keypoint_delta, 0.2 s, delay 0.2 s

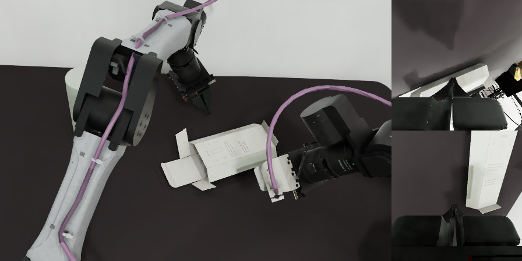R 276 602 369, -45 87 20, -39 -39 83, 0. L 131 632 548, 45 89 3, 82 -42 39, 0. Camera 687, 13 79 60, 99 -17 0

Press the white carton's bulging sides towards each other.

R485526493502502497502503498 L516514506505497502505498502
